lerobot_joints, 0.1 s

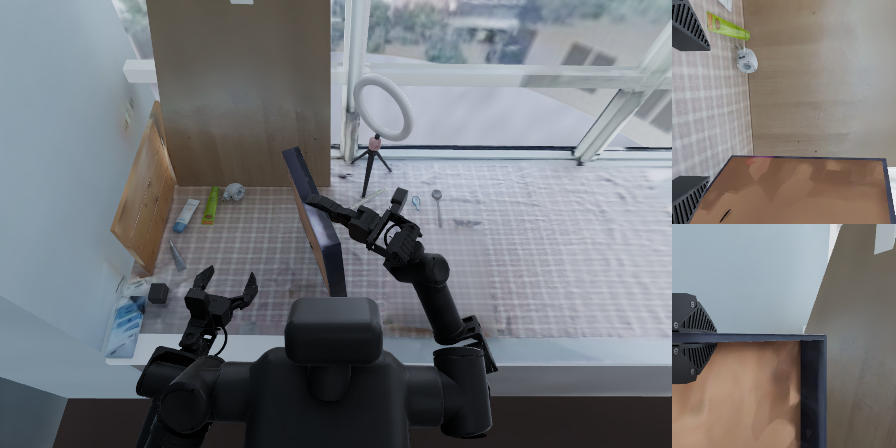R joints -18 -21 14 -127 -136 19 -45, 461 47 382, 49 87 -6, 3 -8 -100, 8. L joints 53 24 23 -151 32 19 1, 370 263 193, 95 -17 -26, -17 -99 2, 108. Camera -128 -1 1215, 53 -1 -85, 0 -100 2
{"right_j1.pos": -18.1, "right_j2.pos": -20.8, "right_j3.pos": 14.3, "right_j4.pos": -127.3, "right_j5.pos": -135.5, "right_j6.pos": 19.1, "right_j7.pos": -45.3, "right_grip.pos": 8, "left_j1.pos": 53.1, "left_j2.pos": 23.7, "left_j3.pos": 22.5, "left_j4.pos": -151.2, "left_j5.pos": 31.6, "left_j6.pos": 19.3, "left_j7.pos": 0.8, "left_grip.pos": 100}

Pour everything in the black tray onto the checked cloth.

{"right_j1.pos": -17.8, "right_j2.pos": -18.6, "right_j3.pos": 14.1, "right_j4.pos": -123.4, "right_j5.pos": -137.5, "right_j6.pos": 19.4, "right_j7.pos": -41.4, "right_grip.pos": 0, "left_j1.pos": 53.1, "left_j2.pos": 23.7, "left_j3.pos": 22.5, "left_j4.pos": -151.2, "left_j5.pos": 31.6, "left_j6.pos": 19.3, "left_j7.pos": 0.8, "left_grip.pos": 100}
